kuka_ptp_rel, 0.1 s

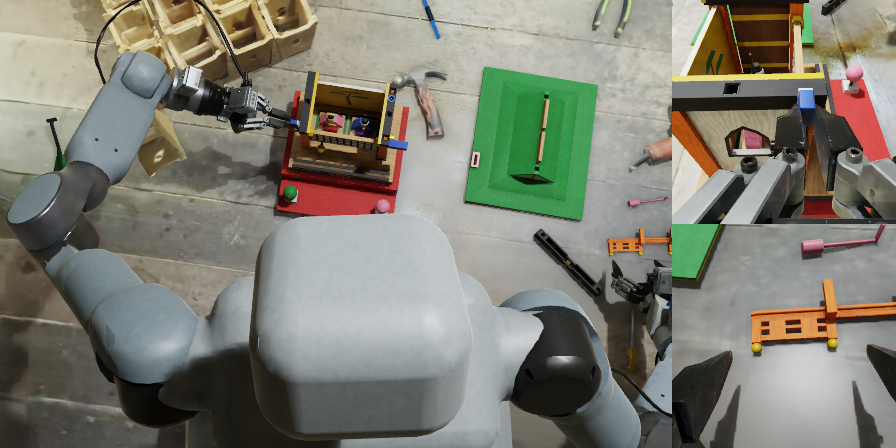R joints -97 58 52 50 28 16 -38, 167 -615 41, 72 -2 -69, -3 -100 0, 88. L joints 21 -54 36 -49 -34 -27 74, 439 87 210, -16 -88 -45, -98 18 0, 8. Camera 13 18 1544, 17 -1 -99, -3 -100 0

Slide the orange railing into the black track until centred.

R: GRIP(87.0)
L: PTP_REL {A1 0.02, A2 -0.26, A3 0.10, A4 0.45, A5 0.14, A6 -0.22, A7 -0.09}
L: GRIP(0.0)
